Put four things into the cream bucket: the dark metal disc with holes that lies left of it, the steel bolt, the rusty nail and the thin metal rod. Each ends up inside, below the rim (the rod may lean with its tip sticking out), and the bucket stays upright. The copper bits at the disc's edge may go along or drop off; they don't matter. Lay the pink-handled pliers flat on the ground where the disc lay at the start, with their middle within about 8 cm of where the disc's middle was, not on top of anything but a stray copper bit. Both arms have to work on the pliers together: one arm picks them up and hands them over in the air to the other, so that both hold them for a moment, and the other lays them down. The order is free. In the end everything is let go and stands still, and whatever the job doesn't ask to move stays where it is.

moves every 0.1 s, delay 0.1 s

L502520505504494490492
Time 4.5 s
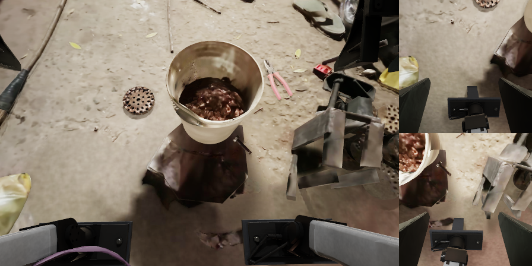C569 R562568309497589545600502503087 L417566304500588548600499502087

L505540509508487480492
L509558510507483471488
L514561510506482466492
L517565513504483464488
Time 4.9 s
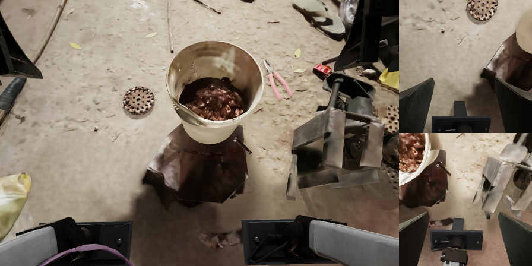C569 R562568309497589545600502503087 L416583310506583555598483514074

L518570514502483462492
L518570514502483461487
L518571514501482460491
L518571512500482460488
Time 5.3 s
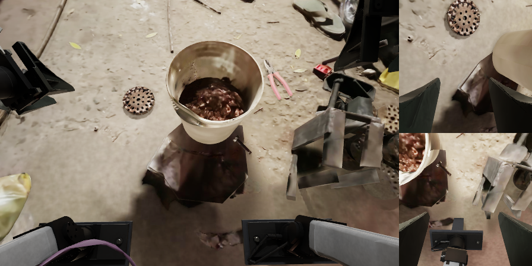C569 R562568309497589545600502503087 L418613318522572566581449529056

L518569510500482459492
L517567509500482459488
L517567508498483458492
L519565506496484458488
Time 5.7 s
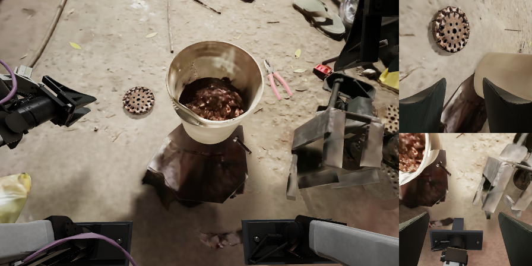C569 R562568309497589545600502503087 L419635325530558576558426534044

L518561506496484459492
L515546509495489470495
L513533514494494480500
L508517520499497490500
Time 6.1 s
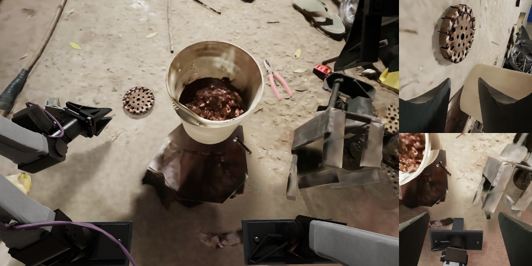C569 R562568309497589545600502503087 L423656327534548581525413541034

L506510526503500496500
L505514520
L505516518
L503510514
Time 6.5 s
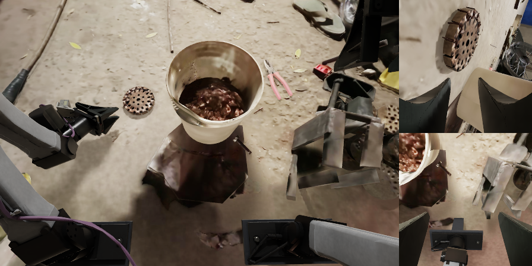C569 R562568309497589545600502503087 L426663332536546581520411542034

L501504511
L500501503501500499500
L500501498500500499500
L501501498
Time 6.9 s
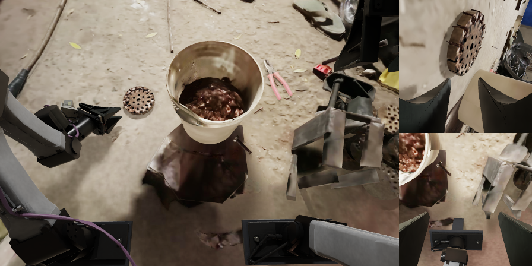C569 R562568309497589545600502503087 L426664333536547581520412542034

L501502498
L501501499
L501501499
L502501499
L502501499
L502501499
hold
L501501499
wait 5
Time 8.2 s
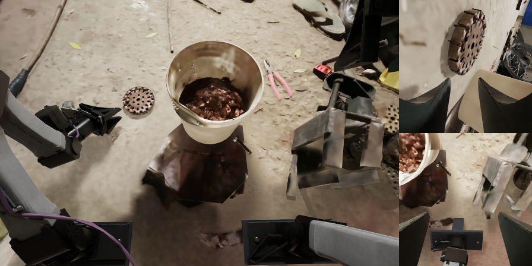C569 R562568309497589545600502503087 L426665333536547581519412543034

hold
hold
hold
L504505506
L506511512502500501500
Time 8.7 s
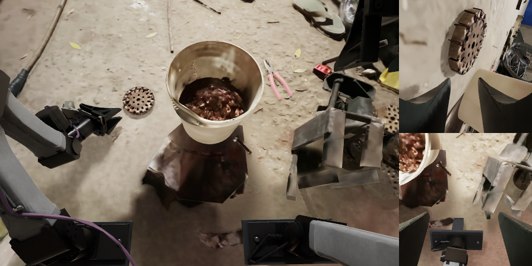C569 R562568309497589545600502503087 L426665332536547581519412543034

L507515513
L508515514502500501500
L506515513
L505516512501499502500
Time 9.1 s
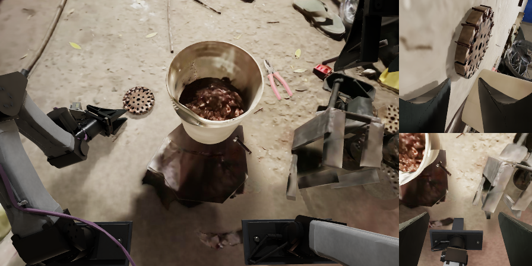C569 R562568309497589545600502503087 L430670334538545580519411541034

L505513513
L505511514
L505512514498499502500
L504512514497498502500
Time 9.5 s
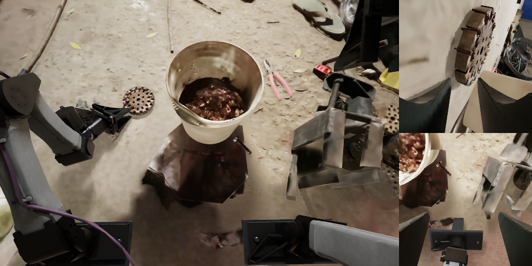C569 R562568309497589545600502503087 L433672337540543581519410539033

L504511514497497503500
L503511514497497503500
L499514511498497503467
L495517507499497504467
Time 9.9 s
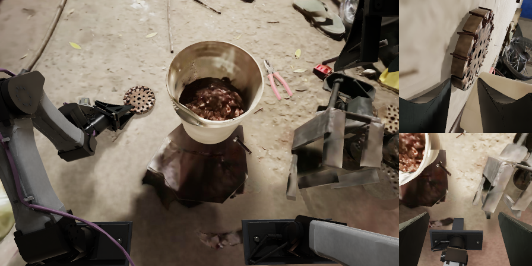C569 R562568309497589545600502503087 L434673339541544580518410540025

L494511506501498504484
L495511505500498504483
L495511505500498504483
L495511505499498504490
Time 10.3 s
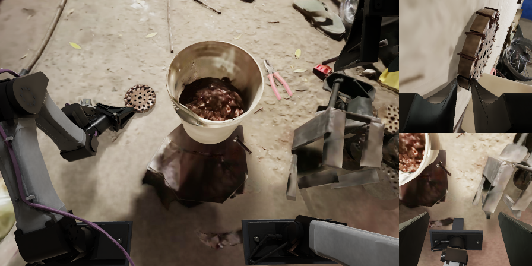C569 R562568309497589545600502503087 L434674340541543580518410539017

L496495505499497504490
L498479505499497504490
L500469507499497504490
L501459510501498504490
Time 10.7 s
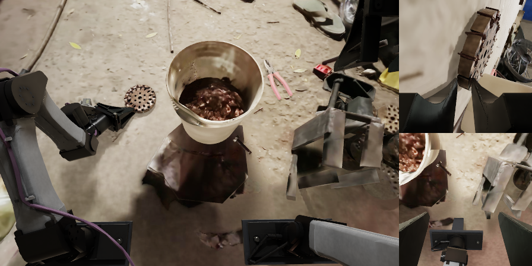C569 R562568309497589545600502503087 L434673339540546579518411543017

L502450523503500506490
L503441533505501508490
L506436539501502511490
L509434544497503514490
